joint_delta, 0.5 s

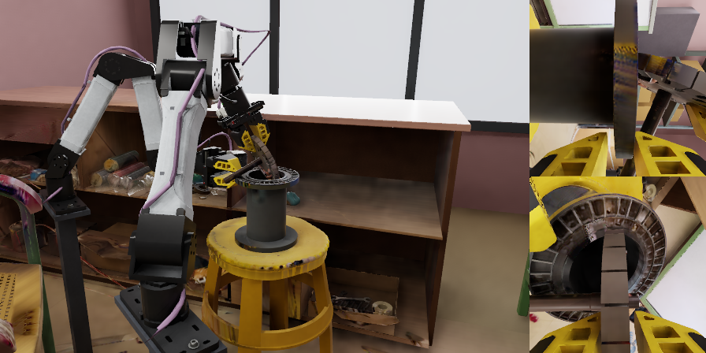R joints 46 124 124 -84 25 -30, 354 -50 233, 36 -24 -90, 89 -21 41, 19. L joints -27 123 40 79 47 -88, 332 2 155, 26 -96 -4, 3 -4 100, 17. Camera -211 -828 453, 58 76 -29, 80 -60 0

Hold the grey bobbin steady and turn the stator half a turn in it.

R494509501514500498525 L500499499502500498522
